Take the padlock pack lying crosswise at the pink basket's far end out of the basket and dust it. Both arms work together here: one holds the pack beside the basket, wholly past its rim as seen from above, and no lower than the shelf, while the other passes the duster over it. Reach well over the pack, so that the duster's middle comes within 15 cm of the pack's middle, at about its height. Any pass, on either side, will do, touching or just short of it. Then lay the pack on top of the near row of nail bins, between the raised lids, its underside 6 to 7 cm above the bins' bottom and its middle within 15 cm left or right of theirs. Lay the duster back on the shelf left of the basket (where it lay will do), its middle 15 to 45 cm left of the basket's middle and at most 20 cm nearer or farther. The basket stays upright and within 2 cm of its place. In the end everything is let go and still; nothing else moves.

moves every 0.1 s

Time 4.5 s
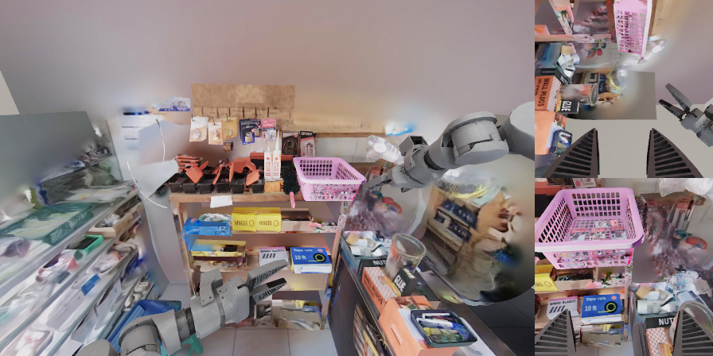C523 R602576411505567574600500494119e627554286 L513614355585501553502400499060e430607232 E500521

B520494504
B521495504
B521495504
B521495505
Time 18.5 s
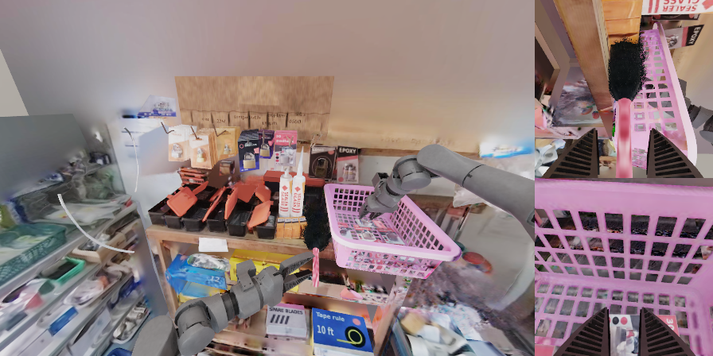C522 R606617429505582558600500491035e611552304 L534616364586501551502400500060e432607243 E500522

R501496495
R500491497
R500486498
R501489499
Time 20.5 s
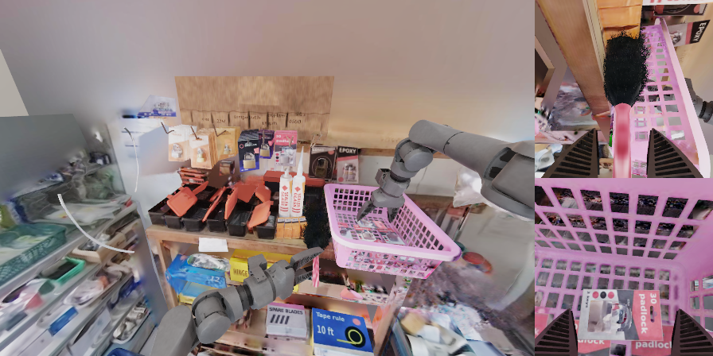C522 R610615421504593536600499491114e597537318 L541616369586502551502400499060e436608249 E500522

R497494505
R498500502
hold
hold
hold
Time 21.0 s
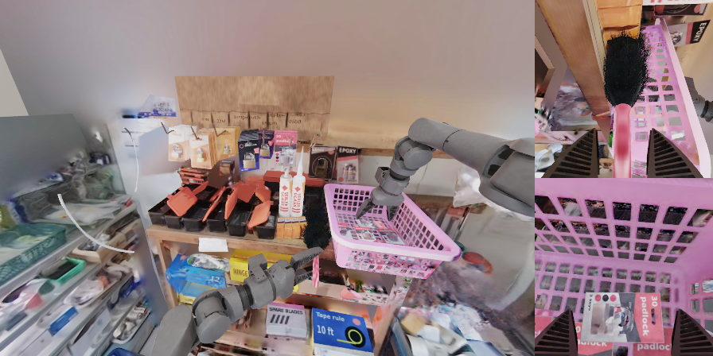C522 R609615422504593537600499491114e597536318 L542616369586502551503400500060e436608249 E500522

hold
hold
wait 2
R500502501
R500504502
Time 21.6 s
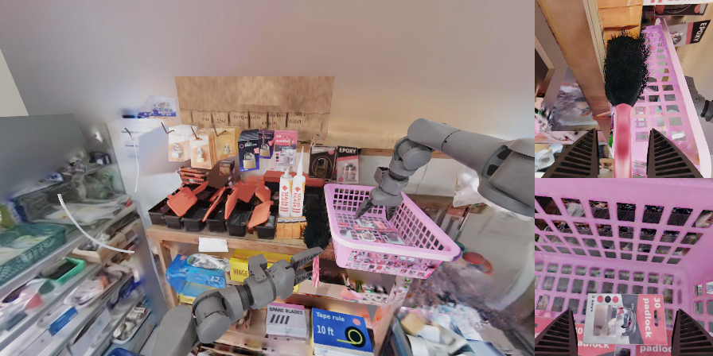C522 R608615423504593537600500491114e597537318 L542616369586502551503400500060e436608249 E500522

R501504502
R501503502
R501504502501500500500e504499498
R501504502e505499497
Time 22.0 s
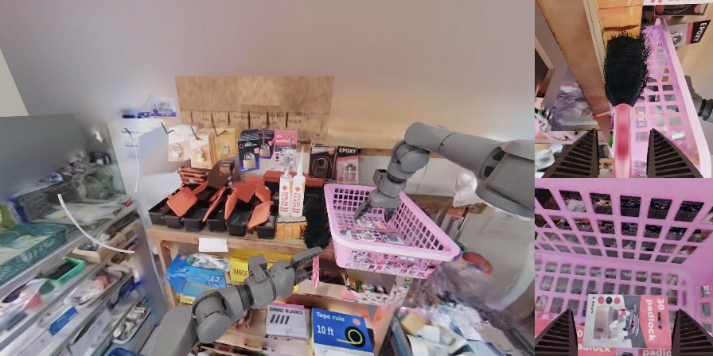C522 R608617423504593537600499492114e596537318 L542616369586502551503400500060e436608249 E500522

R503502502501501501500
R502502502
R502503501
R501504501
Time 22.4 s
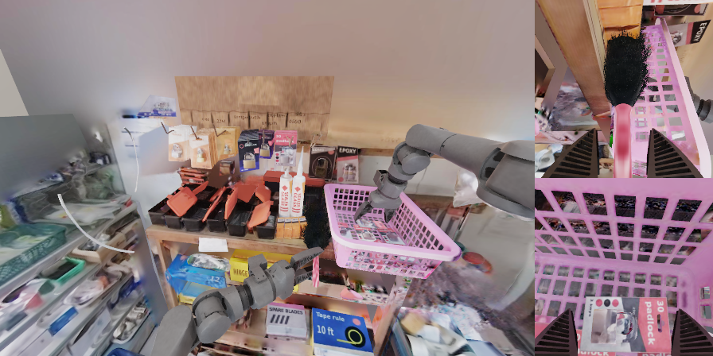C522 R608618424503593538600501491114e597537318 L542616369586502551503400500060e436608249 E500522

R501505500
R502506499
R502505499
R502504499e504495498
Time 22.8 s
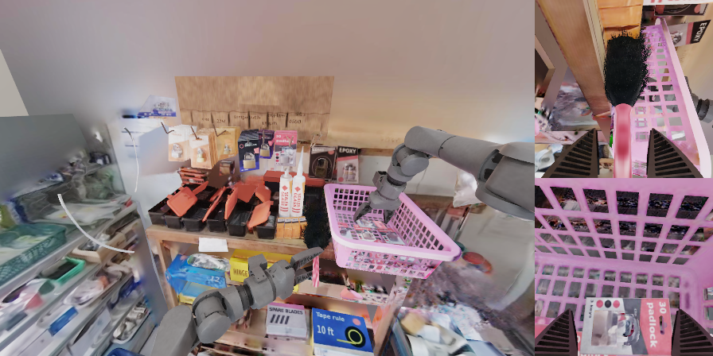C522 R608620424503593538600501491115e597538318 L542616369586502551503400500060e436608249 E500522

R502503499e504495498
R500500500500500500500
R500500500
hold
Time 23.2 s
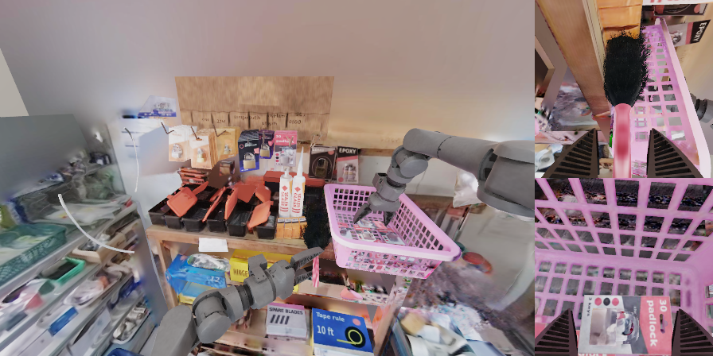C522 R608621424503593537600501491115e597537318 L542616369586502551503400499060e436608249 E500522

hold
R501500498500500500493e504501498 L500500501500500500493
R502501498500500500493e505501498 L500500501500500500493
R501502498500500500485 L500500500500500500485
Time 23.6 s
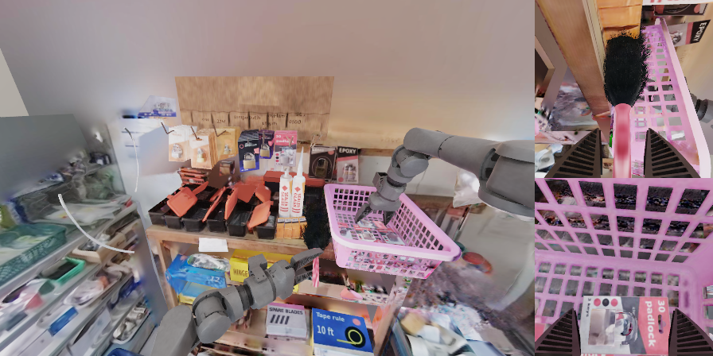C522 R609621424503593538600500491105e597537318 L542616369586502551503400499049e436608249 E500522

R499501500500500500485 L500500500500500500485
R500500501500500500488 L500500501500500500485
R500500501500500500493 L500500501500500500485
R500500501500500500493 L500500500500500500485
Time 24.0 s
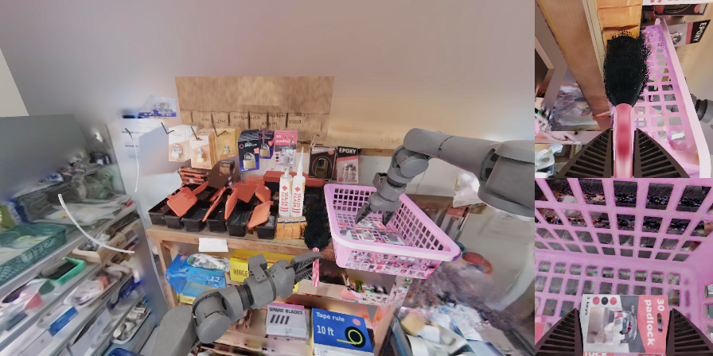C522 R608621424503593537600501491101e597537318 L542616369586502551503400499024e436608249 E500522

R500500500500500500493 L500500500500500500486
L500500500500500500488
L500500500500500500490
L500500500500500500492
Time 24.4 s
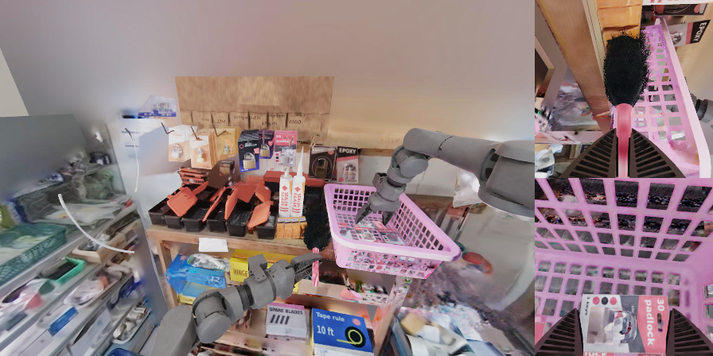C522 R608621424503593537600500491101e597537318 L542616369586502551503400499012e436608249 E500522

L500500500500500500492
L500500500500500500495
L500500501500500500495
hold
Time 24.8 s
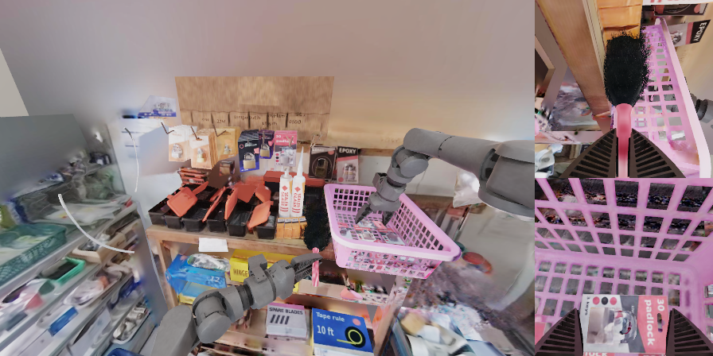C522 R608621424503593537600500491101e598537317 L542616369586502551503400499012e436608249 E500522

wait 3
R500496501500500500489 L499496498500500500489
R500493501 L499492495
R495481499502498499490 L495490479
R492472497504497499490 L491492464
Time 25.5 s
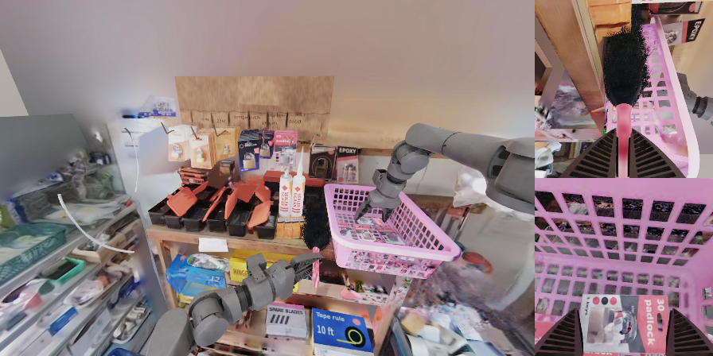C522 R607617424503592538600500492101e599536317 L541613366586502552503400499012e436608246 E500522

R489461493507496499490 L488497451
R487456491509494499490 L487500445
R481458489510493500490 L487500443
R476461486509492500490 L487500443
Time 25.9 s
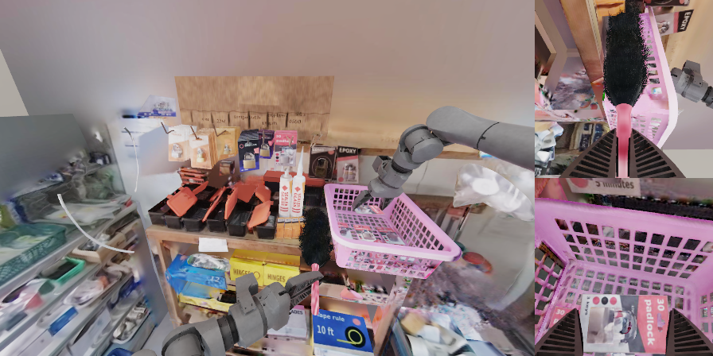C522 R598599419499587550600500502101e615534304 L535611344586501552502400499012e432603224 E500522

R470464484508491500490e524490474 L486500443
R466466484508490501490e519490476 L485500444
R465464484508490501490 L479498449
R464466483507490501490 L473496455
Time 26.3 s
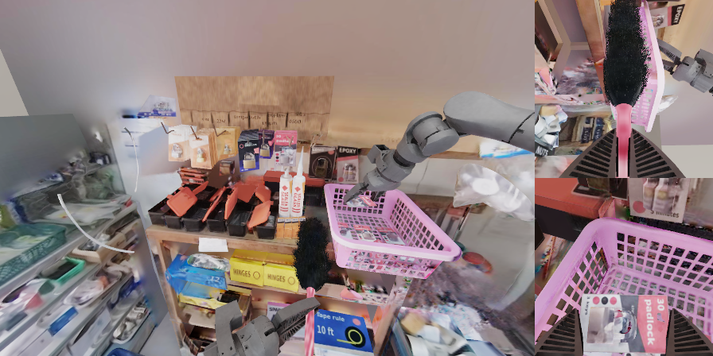C522 R586588413491582556599501515101e622531296 L528609327585502552503400499012e428595206 E500522

R463471482507491501490 L465492464
R462475482506491501490 L459489471
R461481480505490501490 L456489481500504500490
R459484479505490501490 L455490489500505500490
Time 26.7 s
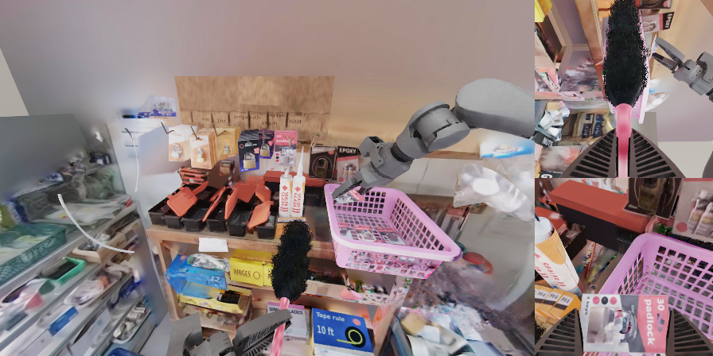C522 R570578405482577561596500528101e625530290 L511605317586502551503400499012e418584197 E500522

R456490477504490501490 L452493499499506500490
R455493477504491501490 L451493505499507500490e444477530
R455496476503491501490 L452493508500507501490e442470535
R455499475502490501490 L452491508500507502490
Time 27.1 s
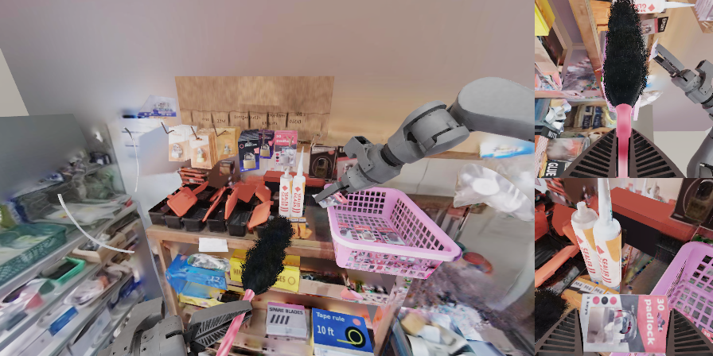C522 R550576394471574561590500543101e626530288 L488601319590501543502400499012e397574208 E500522

R456502477502489501490 L457483507500508501490
R456505477502488501490e498509504 L460476507500508500490
R460509479502487500490e497511505 L465467506500508501490e464454536
R461520476500486500490 L470461505500509501490e466446536
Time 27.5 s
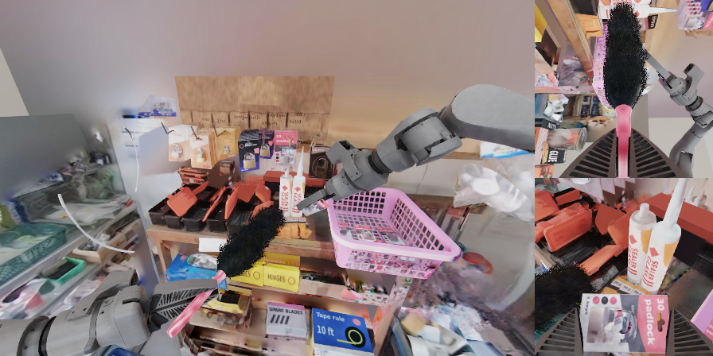C522 R533577385460572557582500558101e626533289 L472588322594501534502400498012e384562221 E500522

R463520477500485500490 L475461503499509501490
R464520480500484500490 L476459502499509501490
R466522481500483500490 L490479497500507501490
R467524480500482500490 L504498493500504500490e495481509
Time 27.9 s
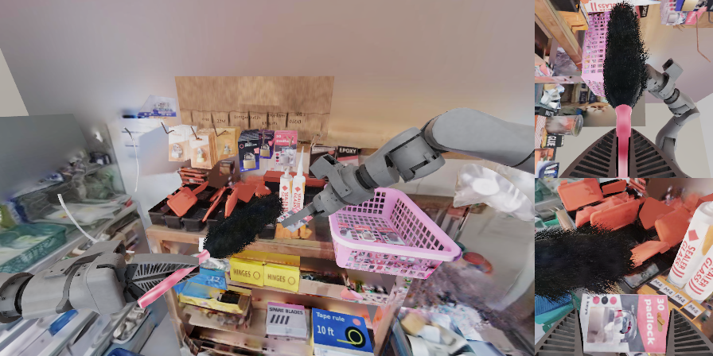C522 R519586377448572547566499575101e624536291 L466577323597502524502400498012e378549232 E500522

R472522482500484500490 L509507492e497484501
R474519485500487500490 L511512491
R480513489500491500490e493513508 L507508495
R485510492499493500490e494512506 L503501498e498487502
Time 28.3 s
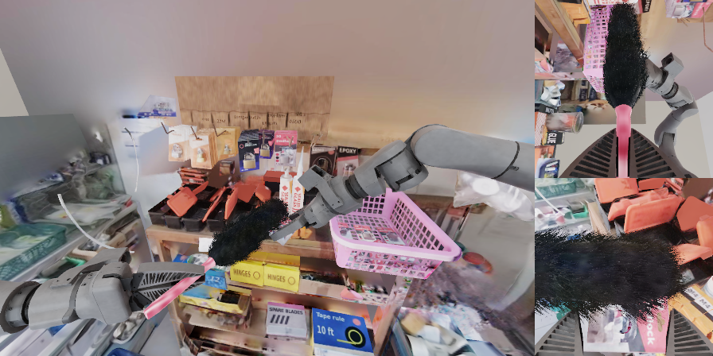C522 R511591373441571539554499584101e623540293 L468580321597502523502400499012e377546232 E500522

R493509495499496500490 Le498486503
R498504498 L501502497
hold
hold
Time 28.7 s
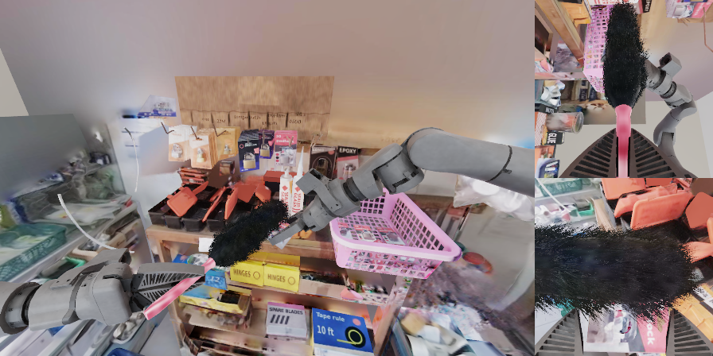C522 R509593371440572536551500586101e622542294 L468580320597502524502400499012e377543233 E500522

hold
hold
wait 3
L506504504
L511508509
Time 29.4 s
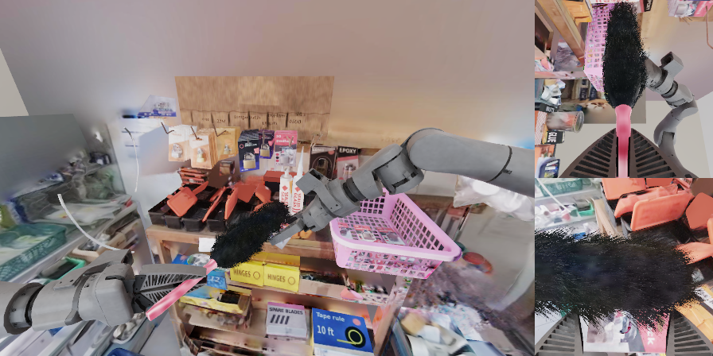C522 R509593371440572536551499586101e622542294 L470581321597502523502400499012e376542235 E500522

L516506520
L519504528e499487535
L519503535e500485541
L519502538
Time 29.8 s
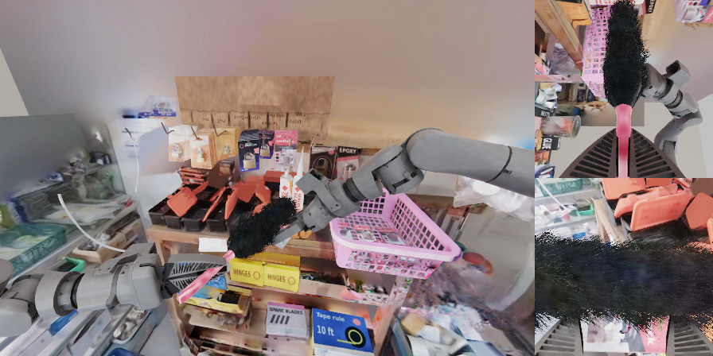C522 R509593371440572536551499586101e622542294 L478583331597500523500400500012e376539247 E500522

L516500536502500503490
L513499532502500503490e504490532
L509499523e501504517
L507491522504500501490
